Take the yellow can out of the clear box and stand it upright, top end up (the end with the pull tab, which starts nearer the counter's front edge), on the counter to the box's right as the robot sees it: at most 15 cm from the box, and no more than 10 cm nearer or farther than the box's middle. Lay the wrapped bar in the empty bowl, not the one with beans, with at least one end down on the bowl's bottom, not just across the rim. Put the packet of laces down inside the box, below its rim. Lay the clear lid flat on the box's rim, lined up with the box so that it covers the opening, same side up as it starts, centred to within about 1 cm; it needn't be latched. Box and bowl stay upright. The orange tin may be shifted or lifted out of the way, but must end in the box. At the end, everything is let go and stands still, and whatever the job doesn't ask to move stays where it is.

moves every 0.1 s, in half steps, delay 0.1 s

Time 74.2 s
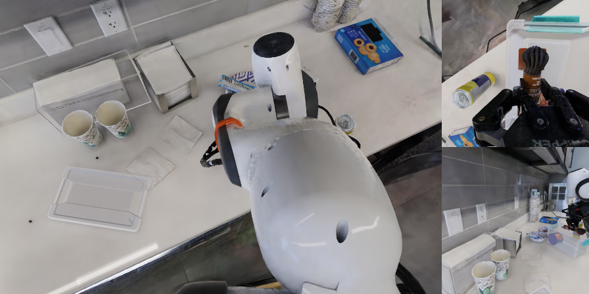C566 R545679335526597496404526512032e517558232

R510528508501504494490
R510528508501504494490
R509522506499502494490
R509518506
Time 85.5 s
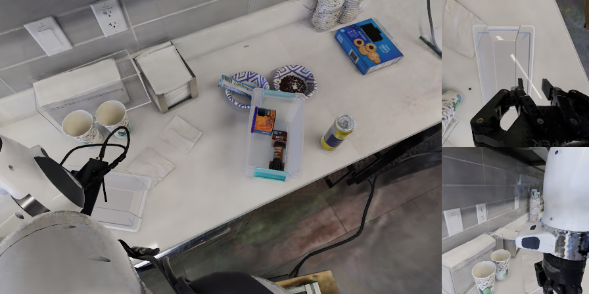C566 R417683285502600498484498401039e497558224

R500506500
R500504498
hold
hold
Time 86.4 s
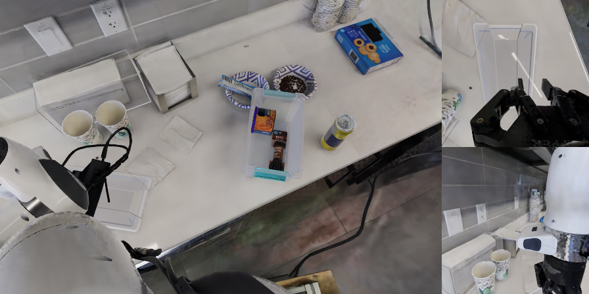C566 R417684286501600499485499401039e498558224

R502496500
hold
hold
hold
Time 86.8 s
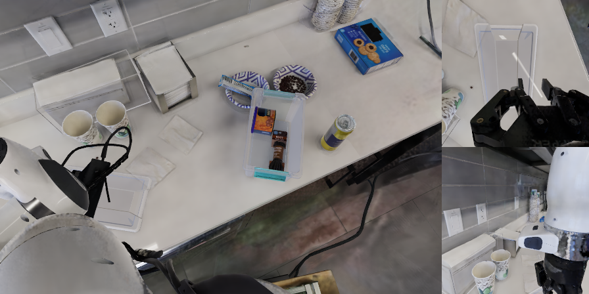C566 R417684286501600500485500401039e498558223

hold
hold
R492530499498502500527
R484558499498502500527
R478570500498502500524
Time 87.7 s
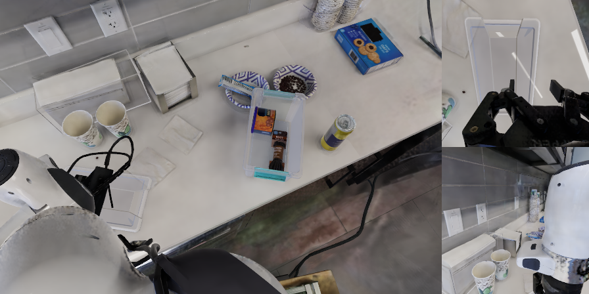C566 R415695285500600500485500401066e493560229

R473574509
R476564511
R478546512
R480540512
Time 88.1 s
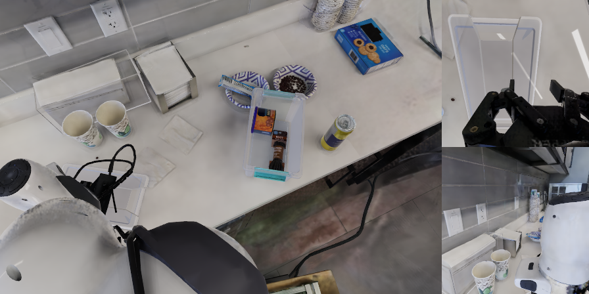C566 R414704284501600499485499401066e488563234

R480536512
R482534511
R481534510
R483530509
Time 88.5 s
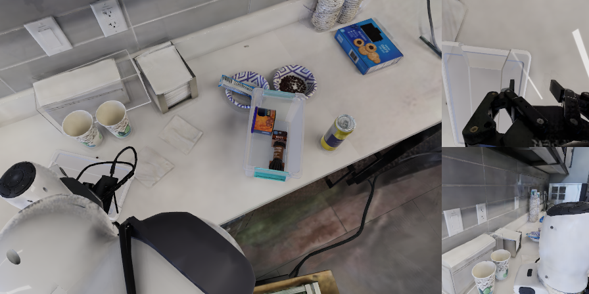C566 R414708285501600499485499401066e485565236

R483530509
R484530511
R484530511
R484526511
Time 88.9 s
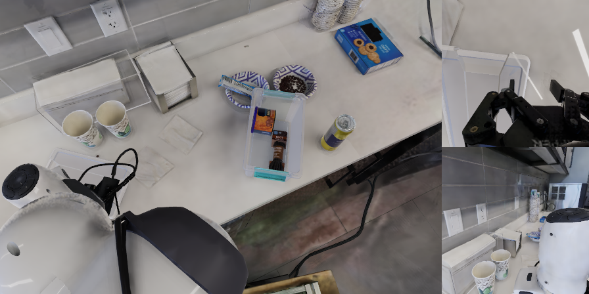C566 R414711285501600499485499401066e484566237

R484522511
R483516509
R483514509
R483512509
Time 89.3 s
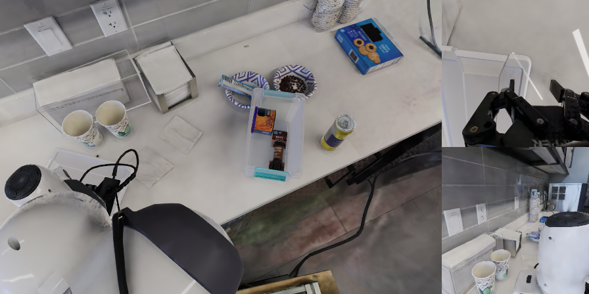C566 R413712285501600499485499401066e483566238

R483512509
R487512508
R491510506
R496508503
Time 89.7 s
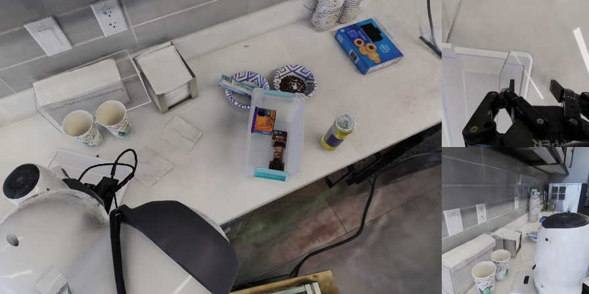C566 R412713286500600499484499401066e482567239

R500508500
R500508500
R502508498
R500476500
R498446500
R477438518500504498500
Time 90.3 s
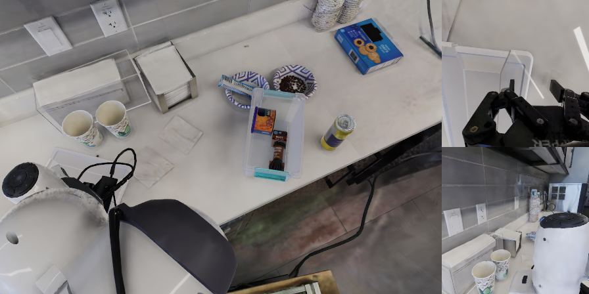C566 R411712286500600500484500401066e482567239

R459432530498510498500
R457442530498510498500
R447458534498512498500
R442476537495514497500
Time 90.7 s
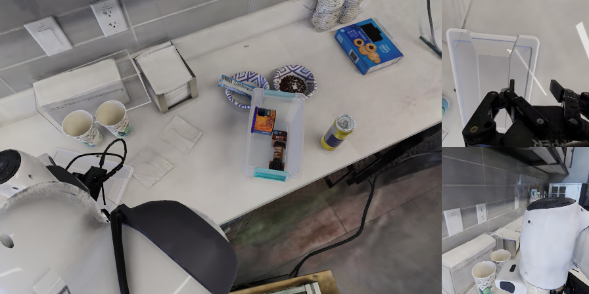C566 R406706291499600501481501402066e482567239

R440488538495512497500
R451514533495510497500
R464530525495508497500
R478534514495506495500
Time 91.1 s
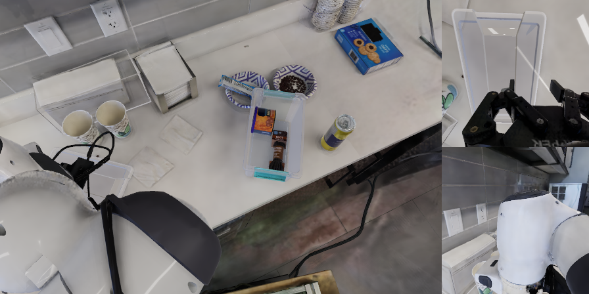C566 R397704297498600501475501403066e478571242

R487532508495504497500
R492524503
R496516503
R498512500
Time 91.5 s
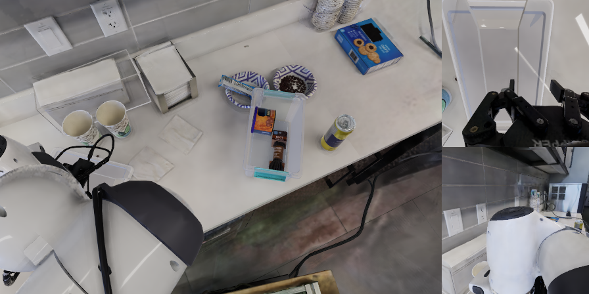C566 R395710299500600499473499404066e474575246

R496506501
R496506501
R496506501
R498508502
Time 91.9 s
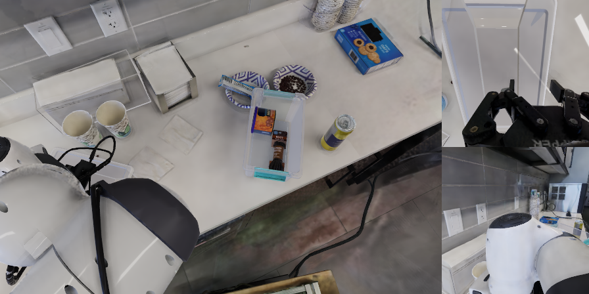C566 R395713299500600499473499404066e473576247

R498506500
R498504500
R500504500
R500504500
R500504500
R500504500
R500504500
R500504500
R500504500500500500460
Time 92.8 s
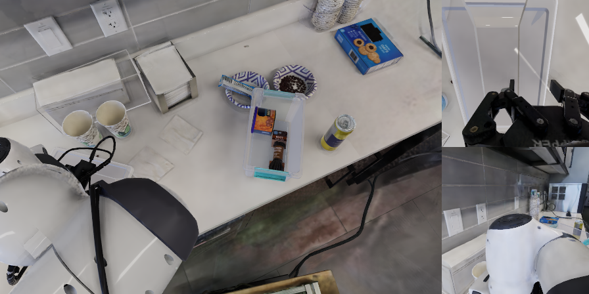C566 R394713299500600499473499404066e473576247

R500504500500500500460
R500504498500500498460
R504508491498498498460
R506508491498500498460
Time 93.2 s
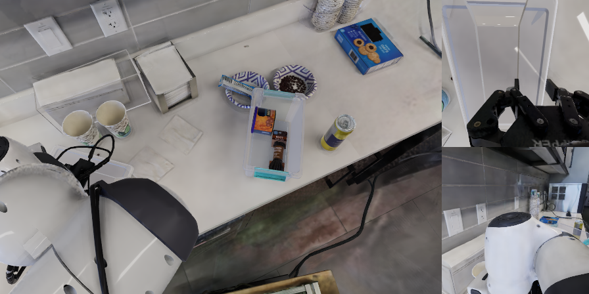C566 R394712300499600500473500404051e473576247

R506508491498500498460
R506482491498500498460
R506456491
R510422476
R515386463
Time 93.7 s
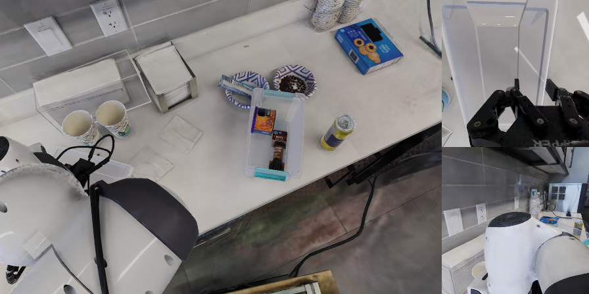C566 R394712300499600500473500404051e473576247

R523354447
R533338435
R536372441
R550376442
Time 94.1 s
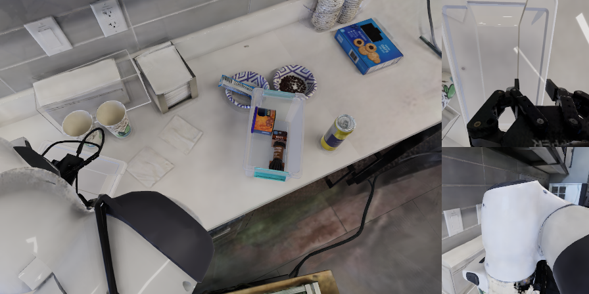C566 R393697297499600501473501404051e478570241

R561380446
R570370449
R574358448
R563388456
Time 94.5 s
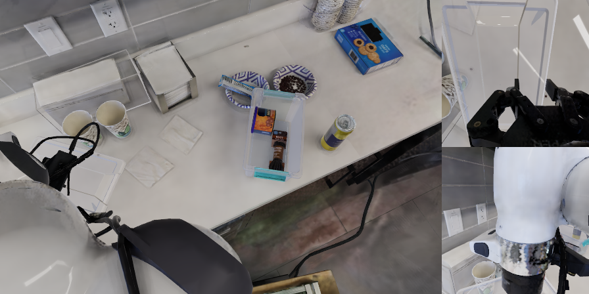C566 R397682293500600501472501404051e486563233

R550424462
R539460468496496499490
R530482474494496499490
R521488482496496499490
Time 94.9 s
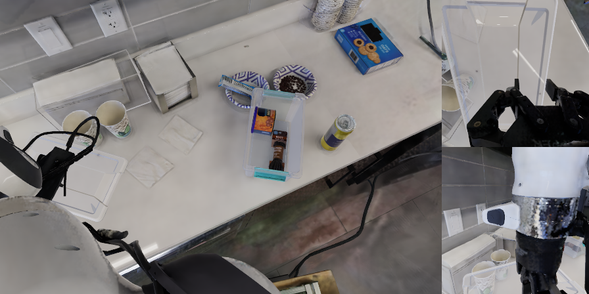C566 R402671290500600501471501404051e493559227

R510488490
R503488493
R499490496
R498494498
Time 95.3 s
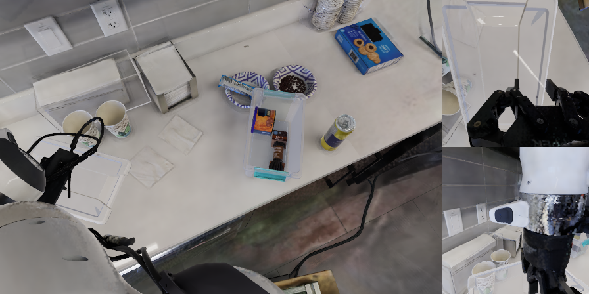C566 R405671288501600499473499404051e495559225

hold
hold
R498502502
R498502502
R498502502
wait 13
R496500503
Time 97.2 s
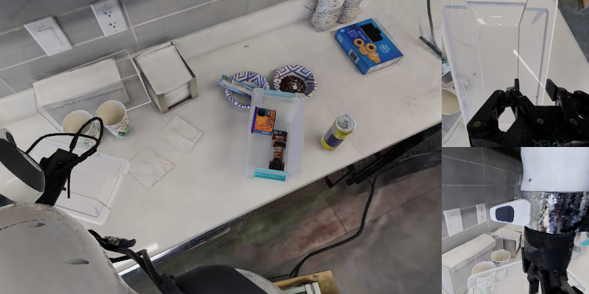C566 R405670288501600499473499404051e496559225

R507500517500506502490e501500504
R541500558502522502490e508500509
R592502615502544500490e515500517
R657504670504570499490e527500526
R724506709506592499490e538500530
R675504655506572499490e530498521
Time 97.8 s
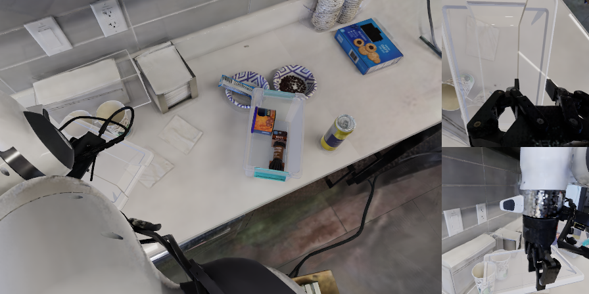C566 R420670305501600499452499412051e498559227

R712506648508580499490e536498518
R749508637509594496490e541498515
R693508597509574496490e532498508
R741508592509582496490e540498505
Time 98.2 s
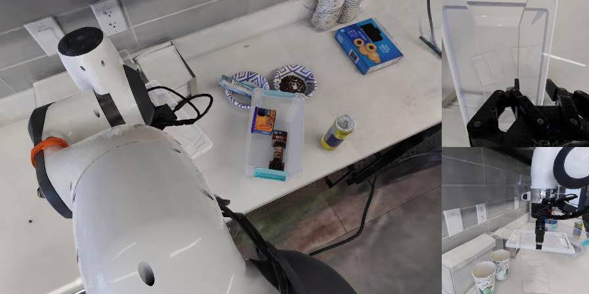C566 R455671331502600500419501441051e504559231

R770508572509592496490e545496500
R706506546509572496490e534496496
R725506530508574497490e537496493
R715504509507572495490e535496490
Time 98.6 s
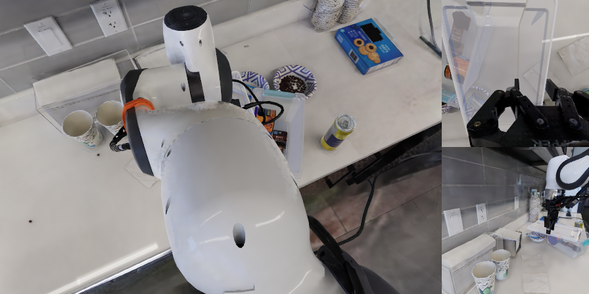C566 R493671343503600500402503479051e510559233

R703504497507568495490e532496486
R655502492507552495490e526496485
R584502491508532497490e514496485
R525502493508516497490
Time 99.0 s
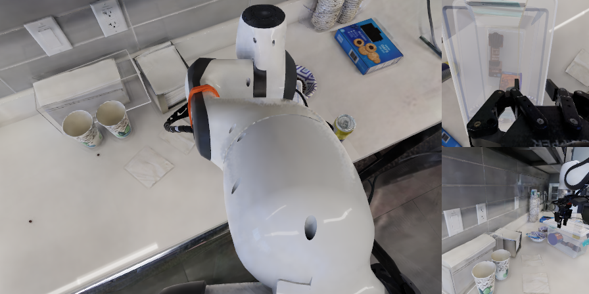C566 R522672344505600500400505508051e514559234

R495500495506506497490
R489500494506504497490
R491500494506502497490
R493500493506502497490
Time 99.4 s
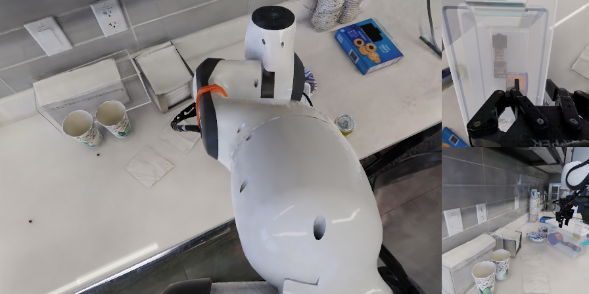C566 R526672344505600501401505515051e515559234

R494498491
R497496492
R499494494
R499496496
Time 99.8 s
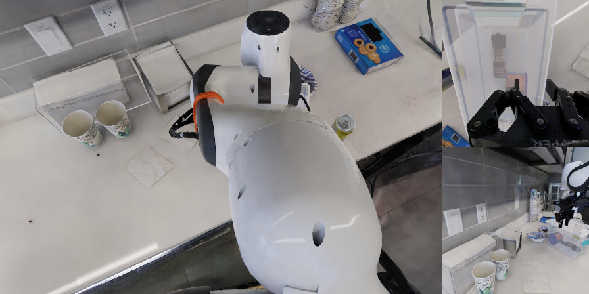C566 R525672344506600502401506516051e515558232

R502498500
hold
hold
R503502504
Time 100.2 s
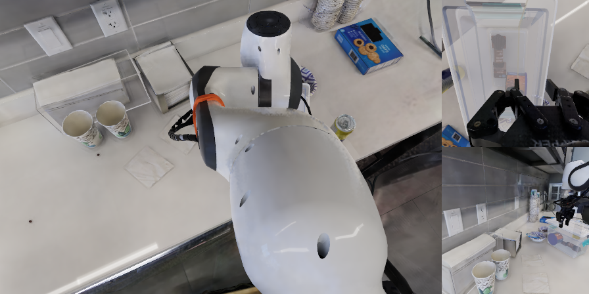C566 R525672343506600503401506516051e515558231

R503502504
R503502504
R503502504
R501502504
R501502504
R503502504
R501502504
R501502504
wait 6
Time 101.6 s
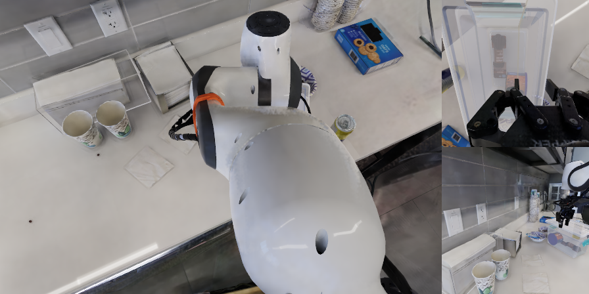C566 R525672343506600503401506516051e515558232

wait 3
R500512498
R500522498
R500532500
R500540500
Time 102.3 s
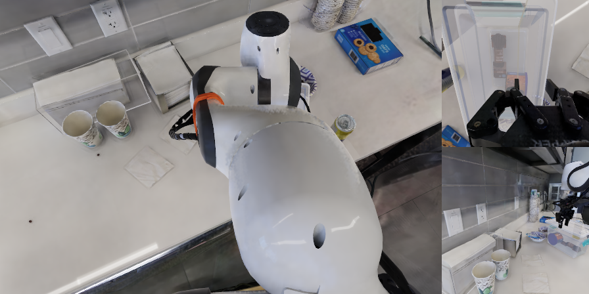C566 R525673344506600503401506516051e515558233

R500540500
R502538498
R501526496
R504516497
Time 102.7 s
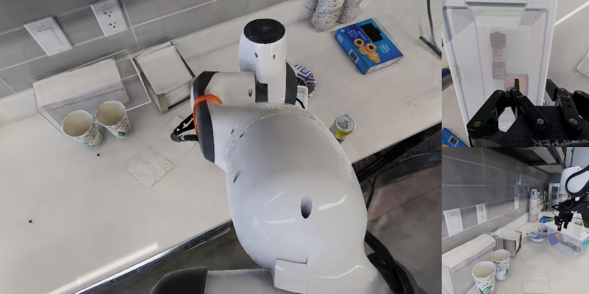C566 R525678345507600502401507515052e514559236

R508508497499500504490
R510508500
R513510502499500506490
R509514502496498511490
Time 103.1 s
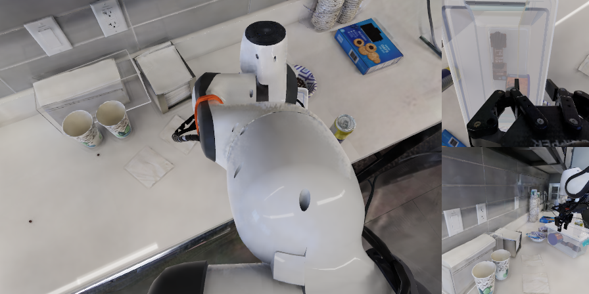C566 R526679345507600502401507516051e514560237

R504518501495498515490
R502516500494498513490
R500510500496498509490
R500508498495498507490
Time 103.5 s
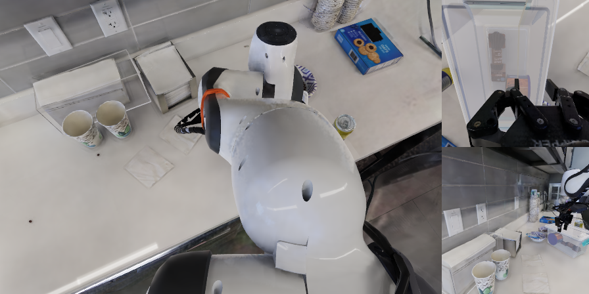C566 R527681345503600501401502516051e514560238

R497508496495498505490
R499508494495498505490
R499508494495498505490
R499508494
